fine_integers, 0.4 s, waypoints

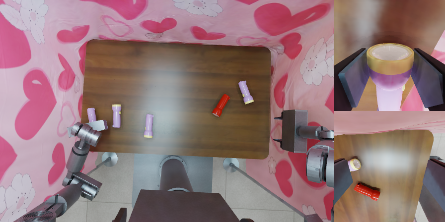R 318 -416 204, 1 -2 -100, -100 1 -1, 82. L 277 420 52, -4 14 -99, -27 95 14, 45. Camera 333 58 1068, 5 0 -100, 5 -100 0
31813,-41575,20448,22087,-22235,294,8200,27681,42034,5158,4273,-30884,-2175,4465

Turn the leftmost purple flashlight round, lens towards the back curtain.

31812,-41562,20448,22105,-22211,304,8200,27782,41934,8326,4179,-30933,-2120,3660
